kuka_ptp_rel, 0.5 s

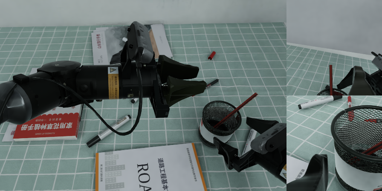R joints 12 86 -6 -21 -58 6, 281 -174 87, 80 47 -37, 50 -86 0, 99. L joints -28 93 -62 81 -55 -67, 284 -52 269, 11 -99 -11, -99 -12 10, 33. Camera 20 35 563, 62 1 -79, -1 -100 -2

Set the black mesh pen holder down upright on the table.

R: PTP_REL {A1 -12.10, A2 -24.06, A3 0.55, A4 -28.36, A5 14.42, A6 25.72}
R: GRIP(99.8)
L: PTP_REL {A1 0.01, A2 -0.60, A3 -0.99, A4 1.12, A5 0.18, A6 -1.94}
L: GRIP(34.2)
